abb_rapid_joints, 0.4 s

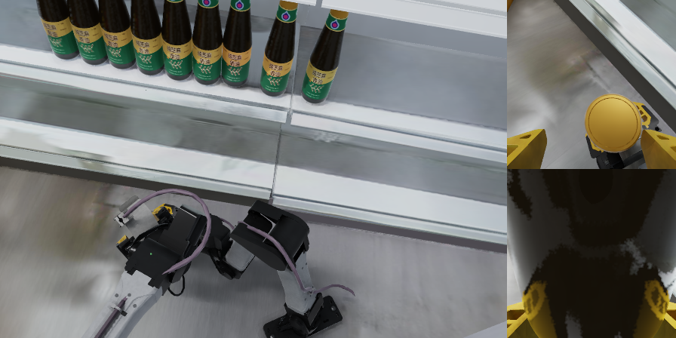R joints 32 113 29 77 -14 -23, 355 40 114, 69 72 -10, 70 -62 35, 61. L joints -51 77 73 -57 -46 -63, 282 72 266, 77 20 -60, 35 -93 14, 66. Camera -130 81 1108, 46 -30 -84, -41 -91 10
T_ROB_R: MoveAbsJ [31.9,112.8,29.2,77.2,-13.9,-22.5], vmax, fine, tool0;
T_ROB_R: g_MoveTo 61.3;
T_ROB_L: MoveAbsJ [-51.2,76.9,72.7,-57.3,-46.2,-63.0], vmax, fine, tool0;
T_ROB_L: g_MoveTo 65.8;

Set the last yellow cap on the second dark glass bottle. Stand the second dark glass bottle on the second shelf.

T_ROB_R: MoveAbsJ [31.7,112.8,29.1,76.7,-14.6,-22.6], vmax, fine, tool0;
T_ROB_R: g_MoveTo 20.3;
T_ROB_L: MoveAbsJ [-46.2,84.7,88.3,-71.4,-35.1,-85.2], vmax, fine, tool0;
T_ROB_L: g_MoveTo 66.3;
